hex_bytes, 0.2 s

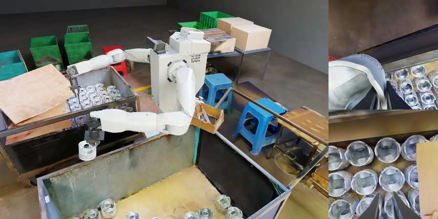R -723 923 1545, 17 92 -34, -92 3 -39, 17. L -396 865 902, -18 97 14, 97 15 18, 12. Base. Camera 1428, 0 56 83, 100 0 0

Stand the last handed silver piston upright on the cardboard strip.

A809067CB7EC7E9860D13A897779147E6793802FFF800800800
